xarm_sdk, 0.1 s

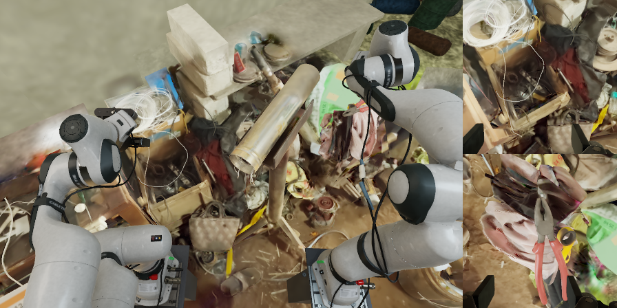R 576 -475 415, 16 -27 -95, 96 28 8, 76. L 348 416 393, 46 -2 -89, -2 -100 1, 89. Camera -163 50 1195, 51 1 -86, 2 -100 0
right.set_servo_cartesian([575.9, -474.7, 415.4, 175.2, 17.7, 104.9])
right.set_gripper_position(725)
left.set_servo_cartesian([347.8, 415.9, 392.6, 179.5, -27.2, -0.9])
left.set_gripper_position(850)

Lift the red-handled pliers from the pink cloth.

right.set_servo_cartesian([589.1, -482.0, 420.3, 178.7, 20.0, 111.1])
right.set_gripper_position(724)
